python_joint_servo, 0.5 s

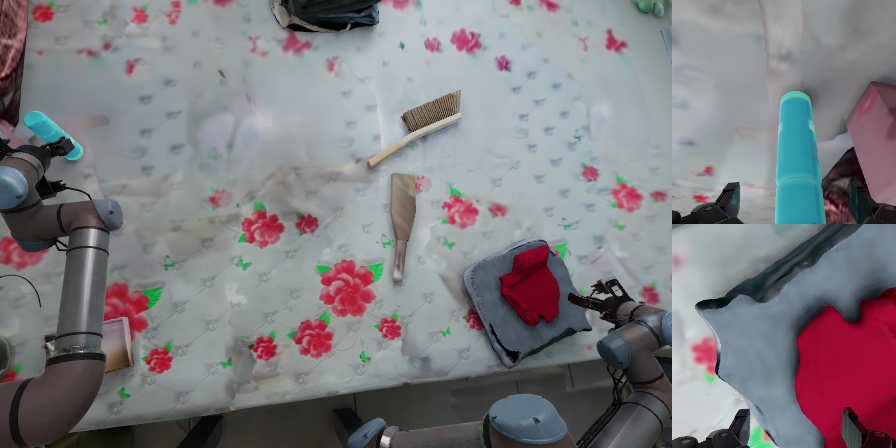R joints 25 -53 70 -118 -76 -53, 507 -924 156, 30 -5 -95, 18 98 0, 75. L joints 99 -39 54 -148 -83 -7, 928 617 214, 66 22 -72, -32 95 0, 88. Camera 458 -4 1242, 25 -14 -96, -2 -99 14
right.servo_j([0.430, -0.922, 1.228, -2.051, -1.320, -0.920])
right.gripper.move(0.075)
left.servo_j([1.725, -0.678, 0.941, -2.592, -1.448, -0.114])
left.gripper.move(0.088)

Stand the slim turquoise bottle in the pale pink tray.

right.gripper.move(0.074)
left.servo_j([1.738, -0.633, 0.910, -2.613, -1.445, -0.110])
